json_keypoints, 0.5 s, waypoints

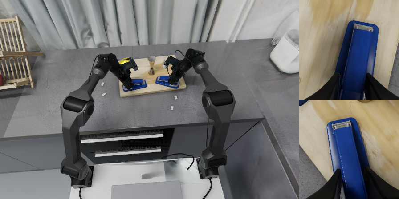R 440 -169 56, 20 34 -92, 86 -52 -1, 29. L 433 58 55, 16 -36 -92, -94 -34 -3, 29. Camera -177 -13 781, 56 -3 -83, -7 -100 -1
{"right": {"points": [415.9, -210.5, 166.1, 419.2, -156.4, 56.2, 461.3, -181.9, 56.0]}, "left": {"points": [413.9, 101.2, 165.0, 410.1, 49.5, 54.0, 456.3, 66.0, 55.6]}}

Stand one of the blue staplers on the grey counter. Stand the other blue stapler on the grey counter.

{"right": {"points": [416.8, -211.0, 166.1, 426.2, -160.8, 56.1, 455.6, -178.7, 55.9]}, "left": {"points": [414.8, 101.5, 165.9, 418.3, 52.4, 55.2, 450.1, 63.9, 56.2]}}
